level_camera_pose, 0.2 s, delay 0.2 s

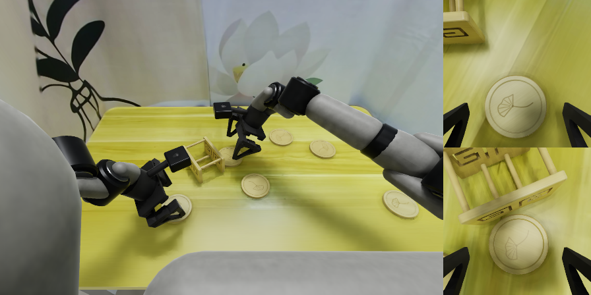R 31 440 436, -49 87 -8, -15 1 99, 89. L -114 446 267, 45 86 23, 47 -1 -88, 89. Base. Camera 499, 0 72 69, 100 0 0
R508610359451587492485501599089 L472611317545586523547499412089 B500500500

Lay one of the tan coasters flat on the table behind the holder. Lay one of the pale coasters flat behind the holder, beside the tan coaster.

R507612359451587492484500599089 L472613317545586523547500412089
